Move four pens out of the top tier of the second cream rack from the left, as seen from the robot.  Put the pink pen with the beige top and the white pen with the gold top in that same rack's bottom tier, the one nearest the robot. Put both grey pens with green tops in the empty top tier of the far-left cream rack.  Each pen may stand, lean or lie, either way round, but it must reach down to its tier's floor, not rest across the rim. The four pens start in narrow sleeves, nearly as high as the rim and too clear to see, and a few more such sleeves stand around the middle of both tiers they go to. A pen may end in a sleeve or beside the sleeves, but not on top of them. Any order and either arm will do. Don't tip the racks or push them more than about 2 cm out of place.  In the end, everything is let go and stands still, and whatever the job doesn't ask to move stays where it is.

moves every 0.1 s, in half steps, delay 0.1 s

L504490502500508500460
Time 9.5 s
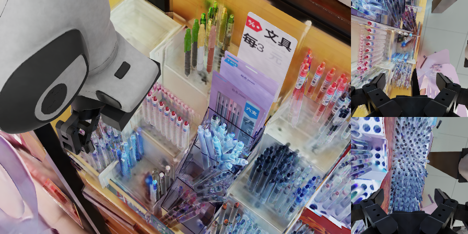C562 R572658267497600498447497415085e513571167 L472654329501600502450502413085e412571224

L508480504498516500460
L512464509496526500460
L513458513494532500460
L515456515496534500461
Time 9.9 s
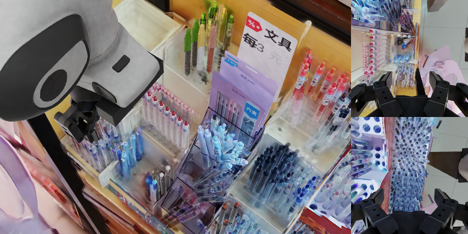C562 R572658267497600498447497415085e513571167 L474649329502600501438502422059e412571226

L515456513496534500470
L516456511496536500479
L515456513494536502488
L519458517494534502500
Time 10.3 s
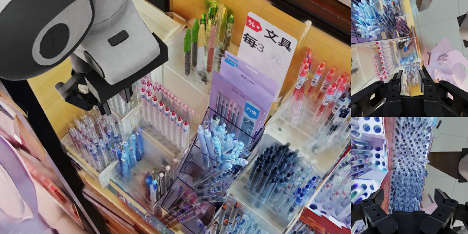C562 R572658267497600498447497415085e513571167 L477640332502600498420500441026e411569232

L521462519496534500500
L521466521496536500500
L519470519496536500500
L525474523494536502500
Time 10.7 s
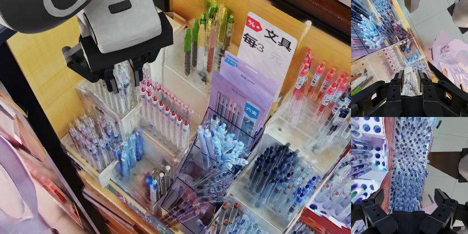C562 R572658267497600498447497415085e513571167 L482633335501600495407499464024e413566239

L527476527494536502500
L529480529496536500500
L531482529496534500500
L531488529496534500500
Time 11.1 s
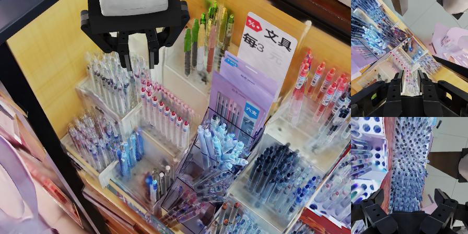C562 R572658267497600498447497415085e513571167 L487628340499600492401499490024e419564248

L534492534494536500500
L538498538494536500500
L534500534494532500500
L525498523498520500500
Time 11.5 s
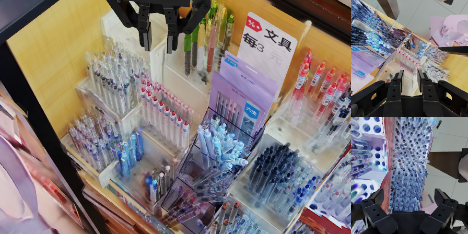C562 R572658267497600498447497415085e513571167 L494627347497599489401499516024e425563256

L519498517498516500500
L515498515498518500500
L519502519496516500500
L517504517498512500500
